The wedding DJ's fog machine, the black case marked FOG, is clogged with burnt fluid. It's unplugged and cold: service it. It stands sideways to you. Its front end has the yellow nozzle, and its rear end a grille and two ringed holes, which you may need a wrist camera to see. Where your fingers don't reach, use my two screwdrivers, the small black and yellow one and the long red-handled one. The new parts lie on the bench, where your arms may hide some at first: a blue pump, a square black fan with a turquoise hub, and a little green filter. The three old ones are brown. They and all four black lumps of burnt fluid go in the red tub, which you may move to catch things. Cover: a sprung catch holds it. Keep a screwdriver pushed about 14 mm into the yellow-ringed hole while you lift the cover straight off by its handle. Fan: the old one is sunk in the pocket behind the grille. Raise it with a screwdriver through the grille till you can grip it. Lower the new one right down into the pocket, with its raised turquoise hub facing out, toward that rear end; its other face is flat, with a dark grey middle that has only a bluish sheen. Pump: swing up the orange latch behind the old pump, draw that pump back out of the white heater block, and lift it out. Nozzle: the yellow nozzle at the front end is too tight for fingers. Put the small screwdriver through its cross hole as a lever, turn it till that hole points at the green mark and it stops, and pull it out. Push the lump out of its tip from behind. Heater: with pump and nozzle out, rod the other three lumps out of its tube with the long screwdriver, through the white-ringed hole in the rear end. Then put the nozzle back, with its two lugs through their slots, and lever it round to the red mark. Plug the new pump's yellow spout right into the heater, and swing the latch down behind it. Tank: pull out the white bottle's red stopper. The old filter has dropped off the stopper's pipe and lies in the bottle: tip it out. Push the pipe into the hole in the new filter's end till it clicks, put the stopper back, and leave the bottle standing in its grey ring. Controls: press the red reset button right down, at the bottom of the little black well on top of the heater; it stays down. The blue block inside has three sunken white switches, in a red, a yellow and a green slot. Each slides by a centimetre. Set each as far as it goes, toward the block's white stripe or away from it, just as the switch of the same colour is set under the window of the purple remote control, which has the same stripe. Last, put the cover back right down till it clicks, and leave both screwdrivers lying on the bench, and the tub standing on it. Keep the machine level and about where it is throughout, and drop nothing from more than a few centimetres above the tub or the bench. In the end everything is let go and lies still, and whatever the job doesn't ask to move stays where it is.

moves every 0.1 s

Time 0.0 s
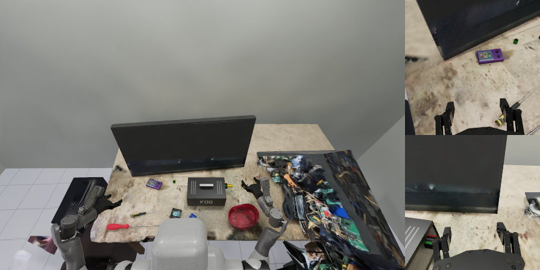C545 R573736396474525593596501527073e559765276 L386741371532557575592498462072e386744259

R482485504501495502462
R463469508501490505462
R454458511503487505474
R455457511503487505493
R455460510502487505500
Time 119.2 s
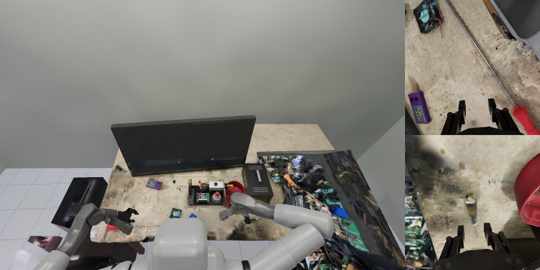C545 R572771351534594505486499599032e610673310 L409769354546586524456546423037e366692260

L486503496491491498500
L485504495491491498500
L485503495490491498500
L485503495490491498500
L486503496491491498500
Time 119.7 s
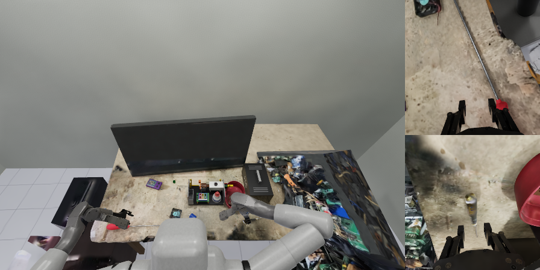C545 R572771351534594505486499599032e610673310 L402770351546587517471533410037e365692262

L486504495491491499500
L487503495491492499500
L489502496492493498500
L491502497494494498500
L491503497494495499500
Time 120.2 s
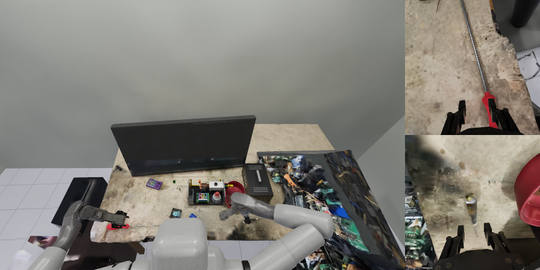C545 R572771351534594505486499599032e610673310 L397771349547587511483522404037e365692263

L492503497494495499500
L493502498495495499500e499494506
L493501497495496499500e499494505
L493502497495496500500
L494502498496497500500
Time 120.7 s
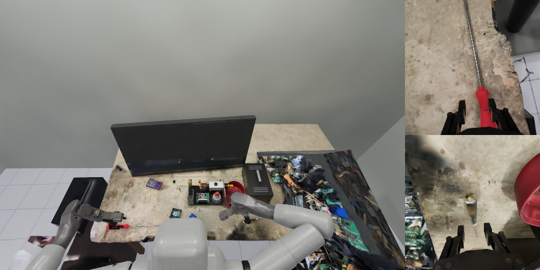C545 R572771351534594505486499599032e610673310 L393772348548588507492512401037e365690265

L496501499497498499500
L496502498497497499500
L496502498497497499500
L496502498497497499500
L496502498497497500500
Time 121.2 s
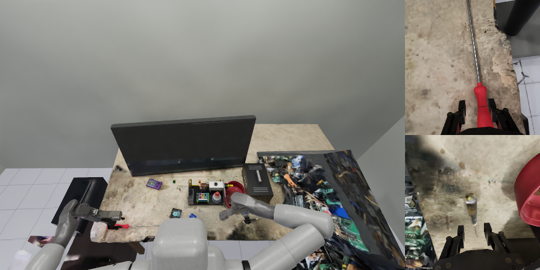C545 R572771351534594505486500599032e610673310 L392772347549587506496509400037e365691266

L496502497496498500500
L497501497496498499500e500495505
L497501499497497499500e500494505
L495503498497497500500
L495502498497497500500
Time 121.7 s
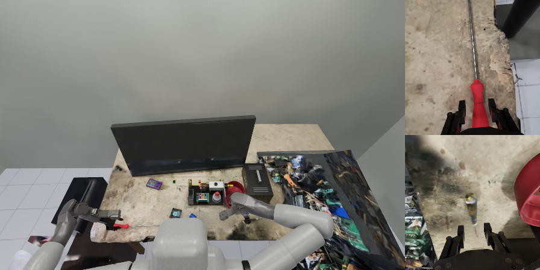C545 R572771351534594505486500599032e610673310 L390773346549587503501503400037e365689268

L496501498497498499500
L498501499498498499500
hold
hold
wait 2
R486498506503498504500
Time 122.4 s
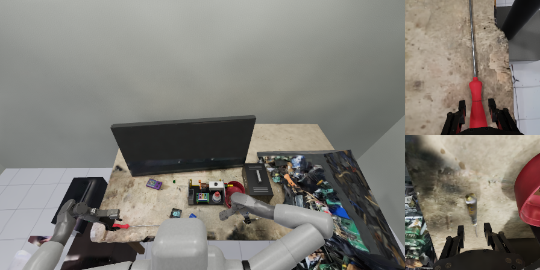C545 R571771352533594506486499599032e610674310 L389773346550587502503500400037e364689268

R472496513507495509500
R469495514508495510500
R469496513507495510500
R467496514507494510500
R469496513507494509500e499503503
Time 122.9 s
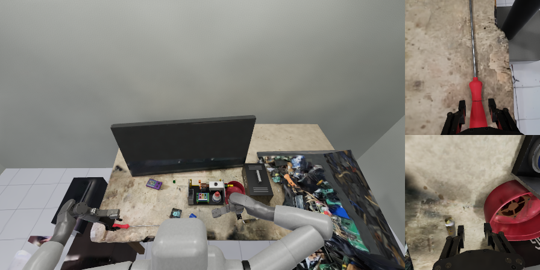C545 R555769359515597521478483596032e611677310 L389773346550587502504500400037e364689268

R469495513507495509500e499503503
R467494515508494510500
R469495514507494509500
R469496512506495509500
R467495513507494510500
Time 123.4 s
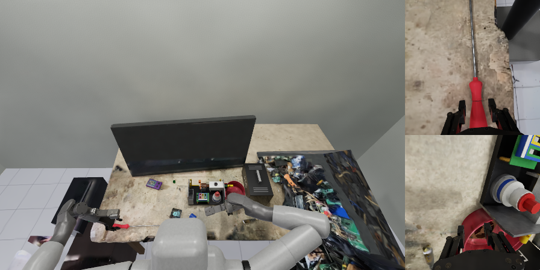C545 R539766366497594534473466590032e611680312 L389773346550587502504500400037e364689268

R469496512507494510500
R469495512507495510500
R467494512507496510500
R470494510506496509500
R470493510506497510500
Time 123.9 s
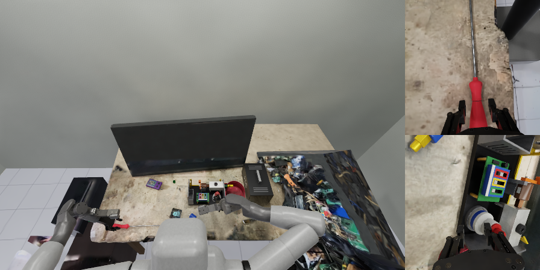C545 R523763373477586545474450583032e610685315 L389773346550587502504500400037e364689268

R468491512507498511500
R473493510506498509500
R473492509506499510500
R470489511506500512500
R474492508505499509500
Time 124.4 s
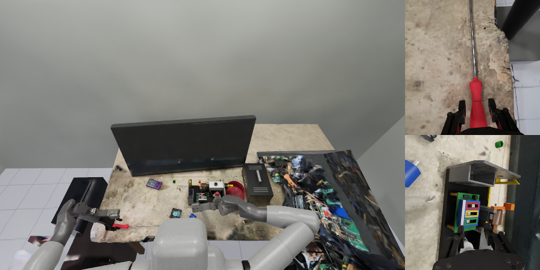C545 R509758377462576553482438576032e608689318 L389773346550587502504500400037e364689268

R475491507505500509500
R470487508505501512500
R476490507504501510500
R476489506504502510500
R472485507505503513500
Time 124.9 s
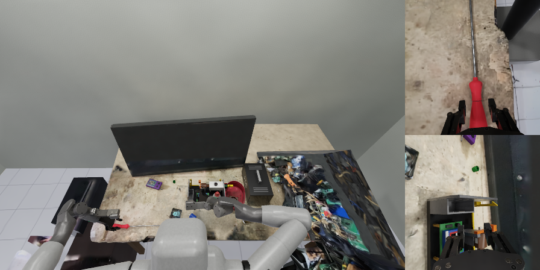C545 R496752381450563560495429570032e605695322 L389773346550587502504500400037e364689268

R477489504504502510500
R476488503503504511500
R470481505504506515500
R466478504504506517500
R468479503503507517500
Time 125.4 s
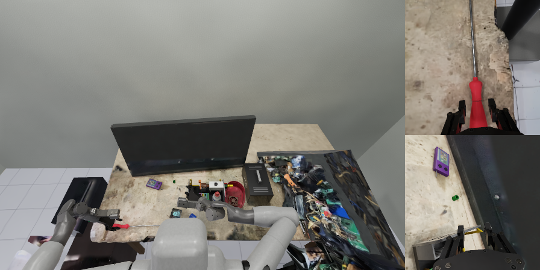C545 R481743383442544569519425563032e599707328 L389773346550587502504500400037e364689268

R472481503502509517500
R475484503501509517500
R481488504500509516500
R485491505499510515500e475530503
R490495507498511514500e476528500
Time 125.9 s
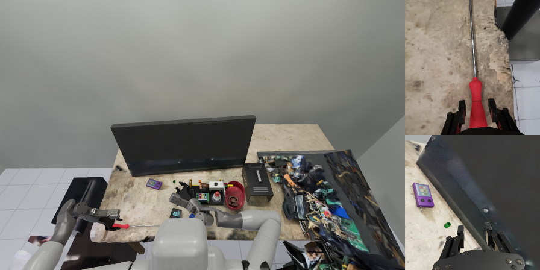C545 R470734386445525580550433555032e586724331 L389773346550587502504500400037e364689268

R493496507498511514500
R499501508497512514500
R503504508495512513500
R508508510494512512500
R512508511494513512500
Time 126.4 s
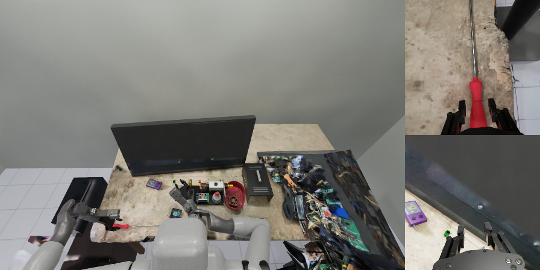C545 R470733390458517589575451545032e576738327 L389773346550587502504500400037e364689268

R518513512492513511500
R520516512491513511500
R526519514491514511500e490526474
R528521513490514510500e489527470
R531524513489514510500
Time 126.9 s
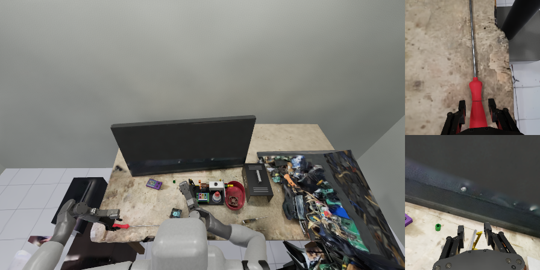C545 R482741396478526594592475529032e570751315 L389773346550587502504500400037e364689268

R531523513490514510500
R520514509494509506500e489515480
R517512507494508505500e485516479
R519515507492509507500
R520515509493509506500
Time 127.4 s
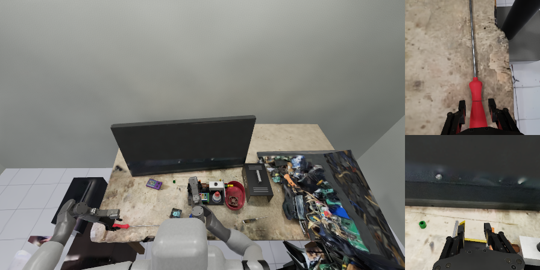C545 R493748401490536593598490515032e565758306 L389773346550587502504500400037e364689268

R512509506497505503500
R510507504497504503500e485510483
R511508504497505503500e480512481
R510511503496505504500
R508508504496504503500
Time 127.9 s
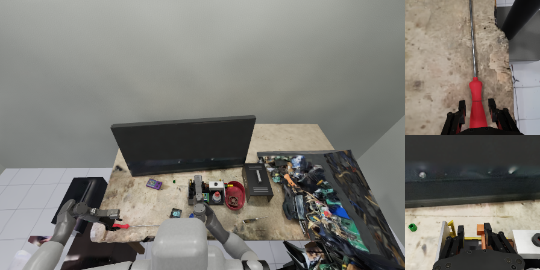C545 R497751403494540592600496508032e560761301 L389773346550587502504500400037e364689268

R507505504497503502500
R507505503498503501500e489504491
R507506502498503501500e488505490
R505507502497503502500
R506505503498502502500
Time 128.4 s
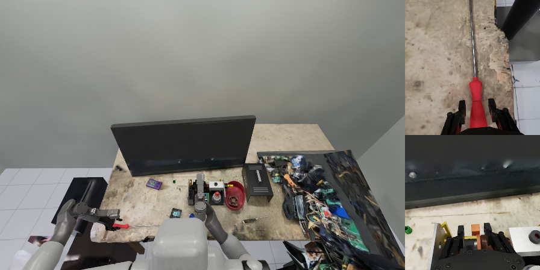C545 R500753404497543590600500503032e556762298 L389773346550587502504500400037e364689268

R504503502
R502502500
hold
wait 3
R500505504500501500495
R500509507500500500495
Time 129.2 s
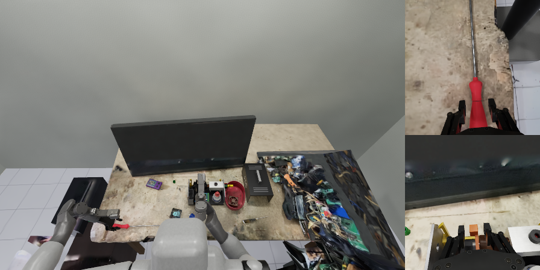C545 R501755405498544590600501502030e556762298 L389773346550587502504500400037e364689268

R500512508
R502512508
R501511507
R501509507e498500500
R500504504500500499495e496501499
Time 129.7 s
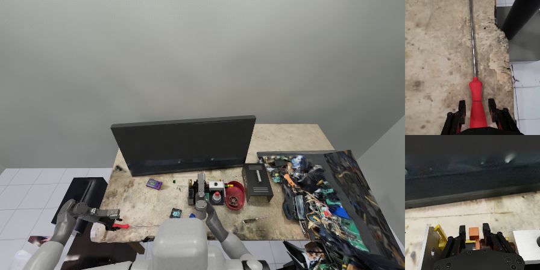C545 R501760409497544590600501503027e557762298 L389773346550587502504500400037e364689268

R501503501500501500495
R500501500500500500490
R500502500499500500490
R500501500499500499490
R501500501500500499492
